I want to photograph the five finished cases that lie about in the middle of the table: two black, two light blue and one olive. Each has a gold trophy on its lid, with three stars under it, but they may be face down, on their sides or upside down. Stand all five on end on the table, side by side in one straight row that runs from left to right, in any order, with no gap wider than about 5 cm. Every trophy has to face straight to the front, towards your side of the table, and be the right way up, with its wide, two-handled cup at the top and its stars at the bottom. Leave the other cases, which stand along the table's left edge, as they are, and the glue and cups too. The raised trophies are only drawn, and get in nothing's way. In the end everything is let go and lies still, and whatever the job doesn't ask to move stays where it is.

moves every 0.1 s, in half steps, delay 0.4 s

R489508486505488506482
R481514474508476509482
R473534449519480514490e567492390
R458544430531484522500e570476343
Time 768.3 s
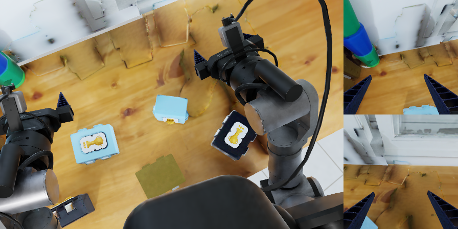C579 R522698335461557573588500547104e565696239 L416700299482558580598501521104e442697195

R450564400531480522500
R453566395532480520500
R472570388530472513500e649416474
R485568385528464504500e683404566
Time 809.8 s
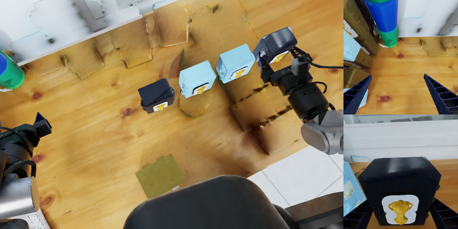C579 R574742350461517591592500540089e609667255 L400709285472570566592500540104e426691187

R501504498500500500515
R501502498500500500515
R501500498500500500509
hold
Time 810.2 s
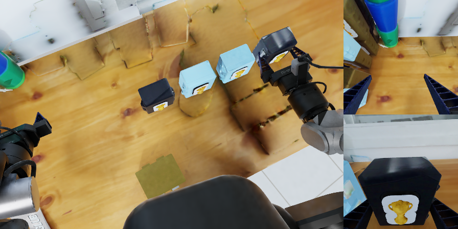C579 R574742350461517590592500540089e609668255 L400709285472570566592500540104e426691187

hold
hold
hold
R511496476 L507502496494514500500
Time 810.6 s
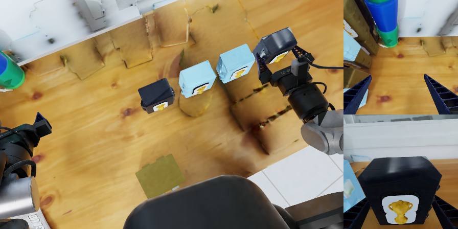C579 R574742350461517590592500540102e609667254 L400709285472570566592500540104e426691186

R520490452 L517506492485530500500
R531488430 L541516474486540498500
R534484418 L567526461490546497500
R534488418 L585536450493546496500
R531488423 L592538448495546494500
R517494457 L597540445495546494500
R504500487 L595540444497546495500
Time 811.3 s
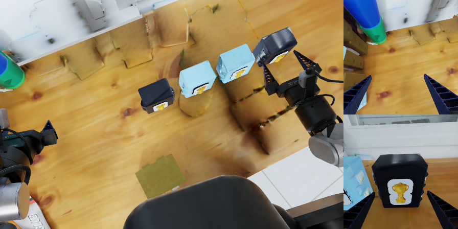C579 R579740339461517590592499540102e614664250 L408712282489576565599501516104e422688183

L600540443497546495500
L598542443497544495500
L600538443501546496500
L600536443503548497500
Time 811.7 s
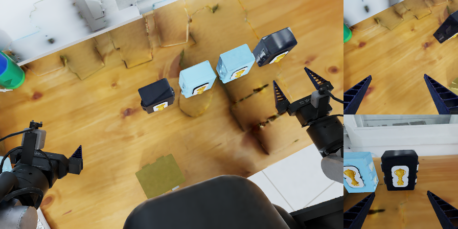C579 R584738327461517590592500540102e619659245 L425718273511578562599498485104e423686171

L600532443503548497500
L598530443505548497500
L595530446507548496500
L592530450508546494500
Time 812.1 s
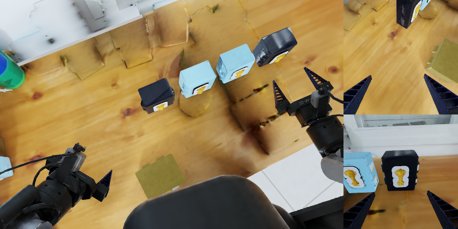C579 R584738327461517590592500540102e619659245 L449727260536577553585496447104e426682161

L575530465507534496500
L560528480506524495500e476494512
L533516493503512497500e473494513
L507506496
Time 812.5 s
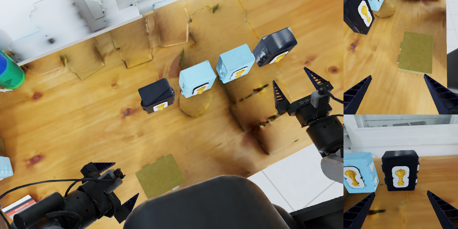C579 R584738327461517590592500540102e619659245 L469733249555573540560498420104e426680157

hold
hold
hold
L516518511
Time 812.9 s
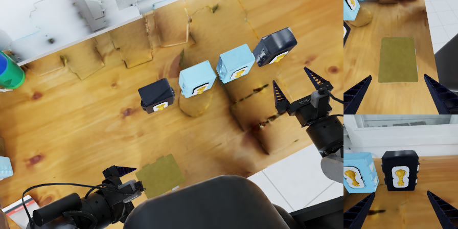C579 R584738327461517590592500540102e619659245 L479738245562571534548500412104e424680158

L530536519
L547550524e506526537
L553558526e504526545
L543546519
L532532513
L514516508500500500464e493504517
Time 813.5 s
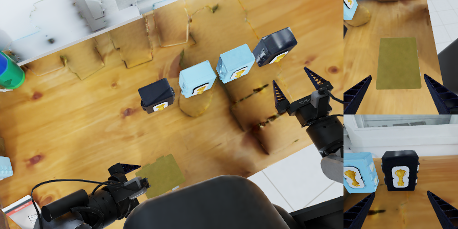C579 R584738327461517590592500540102e619659245 L483743248562571534548500412104e426682161

L506504502500500500464e485498510
L500500500500500500478
L500500500500500500479
L500500500500500500479
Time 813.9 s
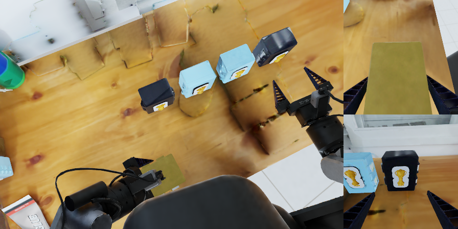C579 R584738327461517590592500540102e619659245 L490751251562571534548500412104e428687167

L500500500500500500479
L501482498
L500464500
L501450502
L499446502e479492507
L499468502e481494507
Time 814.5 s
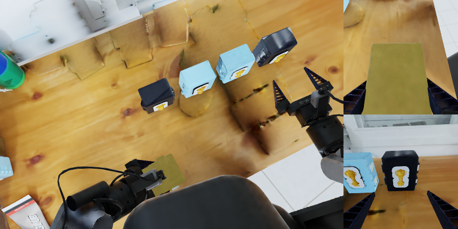C579 R584738327461517590592500540102e619659245 L491751252562570534548500412089e426686168

L501490502
hold
hold
hold
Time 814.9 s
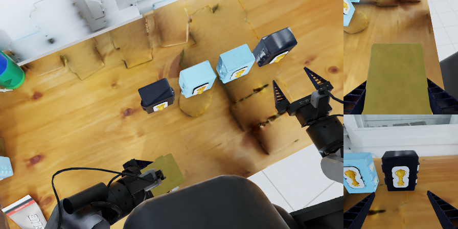C579 R584738327461517590592500540102e619659245 L491742251562571534548500412089e423685168

L500498500485488494490
L499496502470478487490
L490490507458468480490
L479488508447460474490
L468486511440458476490
L463484512438458476490
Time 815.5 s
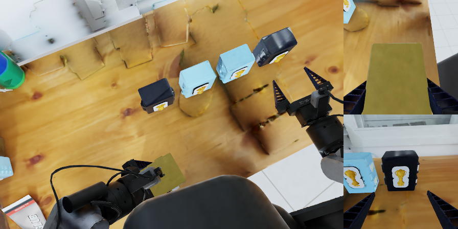C579 R584738327461517590592500540102e619659245 L491742251562571532553491416089e423685169

L464482517438456478490
L465486515435454481490
L466486517435456485490
L466488517434456489490
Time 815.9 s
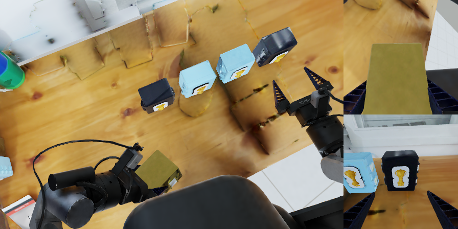C579 R584738327461517590592500540102e619659245 L487739251567571522567455441089e424688175

L469490520435454494490
L471492521435452496490
L471494521436452498490
L471496521435452500490e473484542
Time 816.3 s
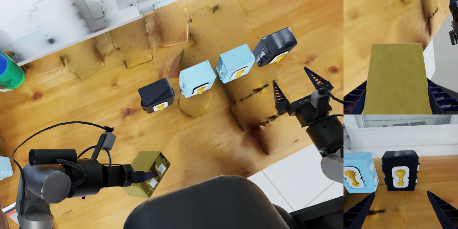C579 R584738327461517590592500540102e619659245 L479736254571569510569428503089e422689186

L471496521435450500490e466478538
L467500520437450503490
L468506518439452503490
L467512520441452504490
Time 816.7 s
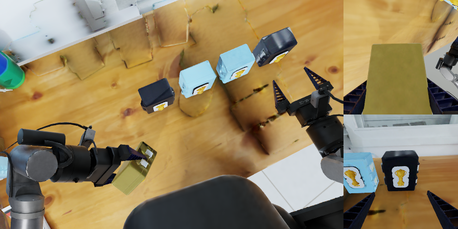C579 R584738327461517590592500540102e619659245 L474734257571571502558440554089e421689194

L479528515458464502490e480482525
L486542511472478502490e482484520
L490542499485490502490
L498528499
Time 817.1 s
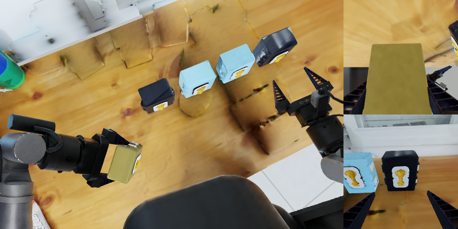C579 R584738327461517590592500540102e619659245 L467735261570571495530477593089e416686202

L502518499
L502510499
L502504501e488490505
L502502501e486488504
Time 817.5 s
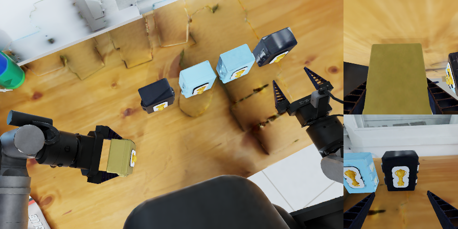C579 R584738327461517590592500540102e619659245 L463742264570571493511499599089e414683206

L499504498498500501509
hold
L499502498500500500515
L499502498500500500515
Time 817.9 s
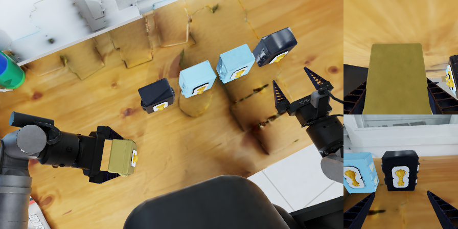C579 R584738327461517590592500540102e619659245 L464744264571570493511499599089e414683207

L500500500500500500508
hold
hold
hold
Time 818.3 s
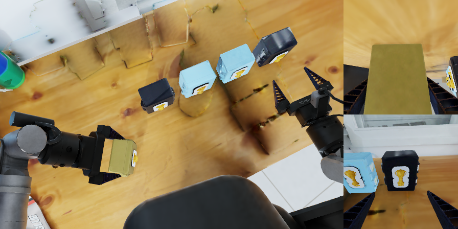C579 R584738327461517590592500540102e619659245 L464744264570571492511500599098e413682207

L491480502
L483460501
L476440505
L474432505
L469420506
L465412505e451448503
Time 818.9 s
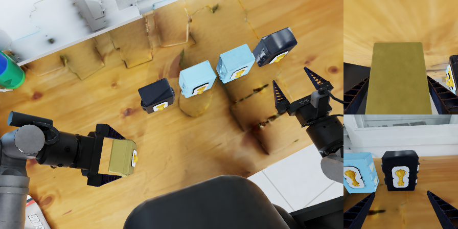C579 R584738327461517590592500540102e619659245 L463742264570570492511500599102e412681207

L479436507506502531500e447440503
L497466503507502560500
L523478498511508564500
L528490498510506565500
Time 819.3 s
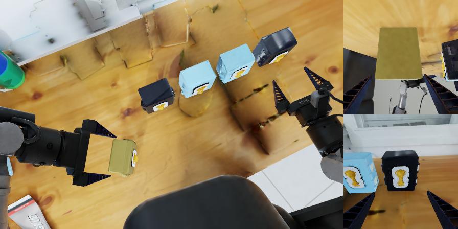C579 R584738327461517590592500540102e619659245 L458729264571570492511501599102e407677206

L528510496507506548500e504470564
L528524498506508531500e506476552
L507520496501504517500
L507502496
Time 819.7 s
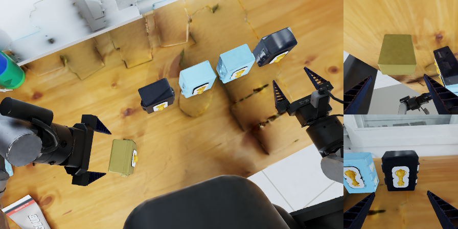C579 R584738327461517590592500540102e619659245 L456720265537593496509501600102e400666211

hold
hold
hold
hold
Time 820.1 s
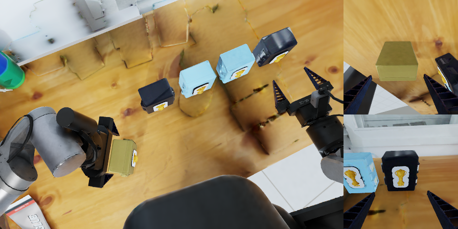C579 R584738327461517590592500540102e619659245 L459723265517598498511500599102e401663220

L505522497
L507544496
L510564493
L514574496e511522491
L512560495e508516494
L506540495
L502518499500500500465
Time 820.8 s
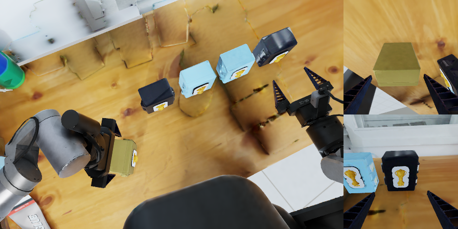C579 R584738327461517590592500540102e619659245 L460729265517598498512500599102e402665219

L501506498500500500465
L499502502502500501479
L500502500502500501479
L500502500500500500479
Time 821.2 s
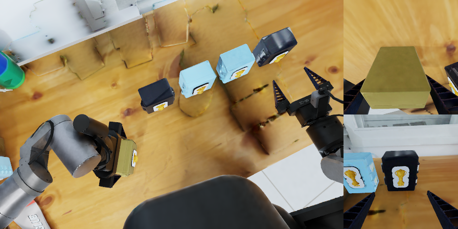C579 R584738327461517590592500540102e619659245 L462739264517598498512500599096e404669218

L500484500
L500466500
L499450504
L499446504
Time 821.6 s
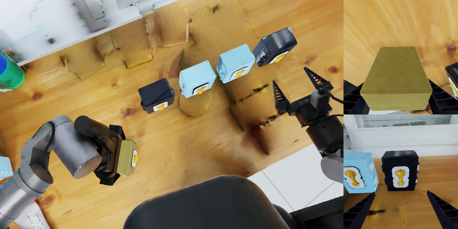C579 R584738327461517590592500540102e619659245 L462739264517599498512500599089e404669218

L498468506
L499490504
hold
hold
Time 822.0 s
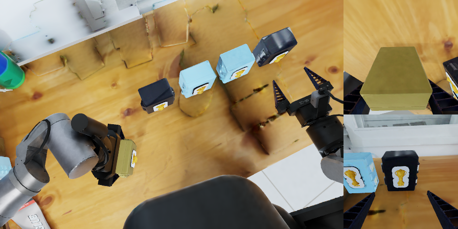C579 R584738327461517590592500540102e619659245 L463732264517598497512501599089e403667220

L495500511501518502490
L493502523503536503490
L492504558501550502490
L489506582501560502490
L485500596501564502490
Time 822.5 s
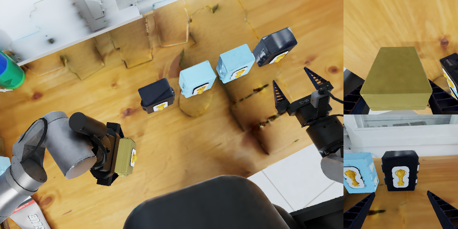C579 R584738327461517590592500540102e619659245 L462730265517599497515500599089e403665222

L483500593499568502490e555456589
L485500587498566501490e563454583
L483500580498566501490
L489522553498546501490
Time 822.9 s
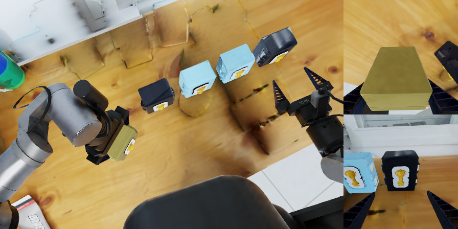C579 R584738327461517590592500540102e619659245 L461730277514599493554499584089e409661233

L491544533498524501490
L495544511498512501490
L496528505
L499518502
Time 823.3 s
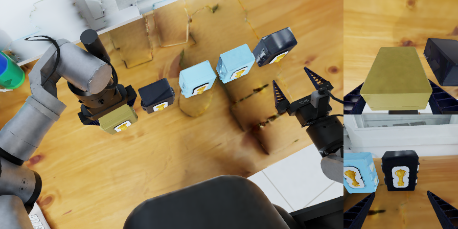C579 R584738327461517590592500540102e619659245 L458731294509599486588499547089e422655249

L501512498
L501506498
L500504500
L500504500500500500514
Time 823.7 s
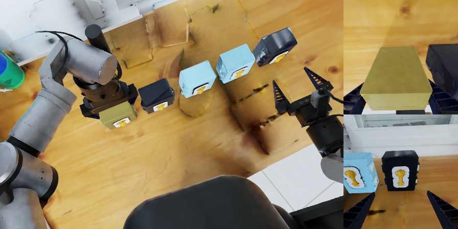C579 R584738327461517590592500540102e619659245 L457738297507599484592500540089e429655252

L501504498
L501504498500500500512
hold
hold
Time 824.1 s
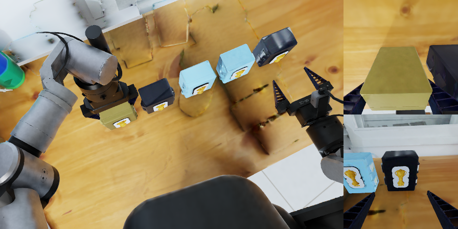C579 R584738327461517590592500540102e619659245 L457739297507599484592500540090e429656252

Le497490503
Le497490503
L495498503
hold
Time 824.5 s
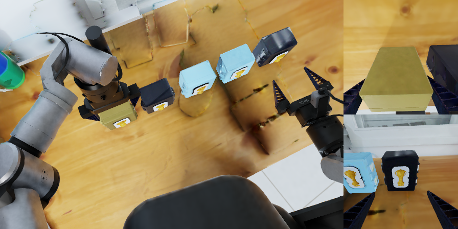C579 R584738327461517590592500540102e619659245 L457740296507599484592500540103e429656252

hold
hold
hold
hold
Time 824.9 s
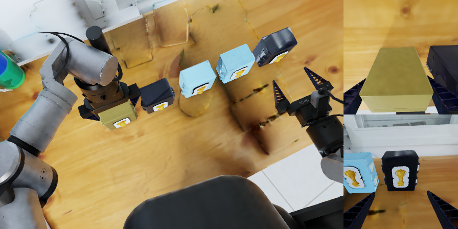C579 R584738327461517590592500540102e619659245 L457740297507599485592500540103e429655252

hold
hold
L497474503
L495448509
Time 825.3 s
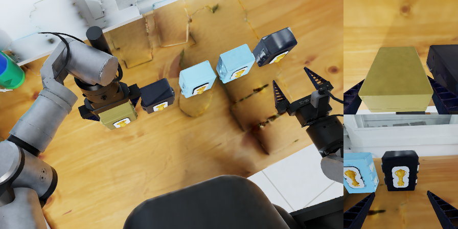C579 R584738327461517590592500540102e619659245 L458740296507599484592500540103e429655252

L496422515
L497408516
L495410517
L496418515
L498454508
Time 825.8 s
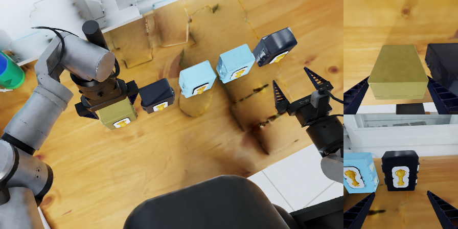C579 R584738327461517590592500540102e619659245 L457733297507598484591500540103e427651253

L501486502
hold
hold
hold
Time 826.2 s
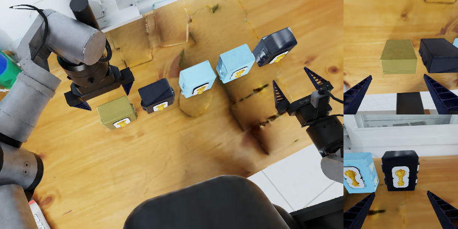C579 R584738327461517590592500540102e619659245 L455716300507599484592500540103e426644255

hold
hold
hold
hold
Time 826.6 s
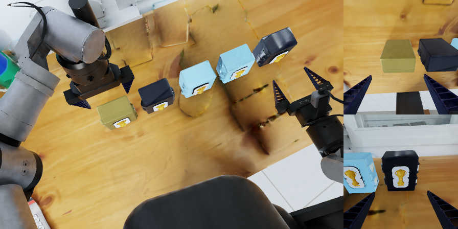C579 R584738327461517590592500540102e619659245 L456715301507599485592500540103e426643255

hold
hold
hold
hold
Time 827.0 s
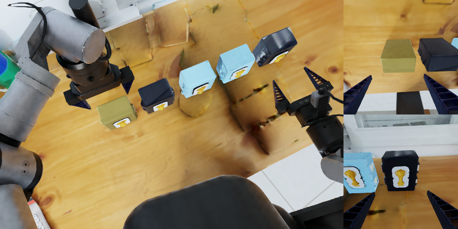C579 R584738327461517590592500540102e619659245 L456715300507599484592500540103e426643255

hold
hold
